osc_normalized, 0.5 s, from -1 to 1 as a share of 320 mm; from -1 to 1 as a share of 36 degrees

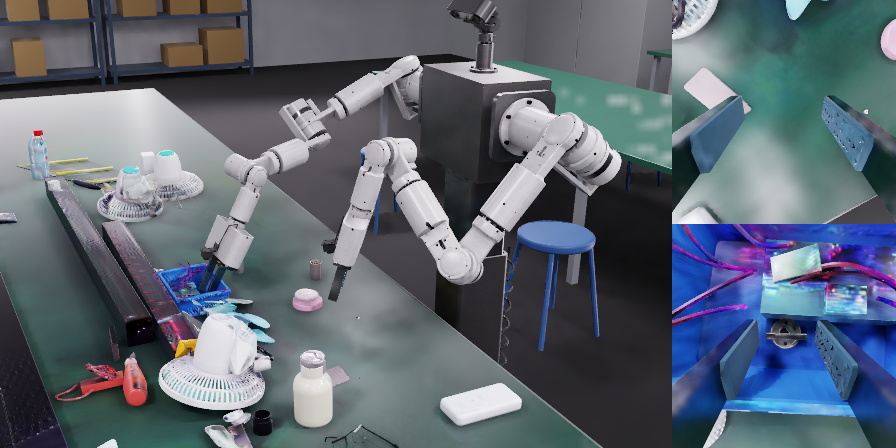R 668 -172 27, 47 7 -88, 16 -99 1, 44. L 449 199 157, 23 -14 -96, -50 -86 0, 63. Camera 991 1675 880, -32 -88 -34, -94 34 0

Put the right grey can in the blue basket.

[0.002, -0.004, 0.093, -0.007, -0.005, 0.004, -0.14, 0.000, 0.000, 0.000, 0.000, 0.000, 0.000, -0.34]
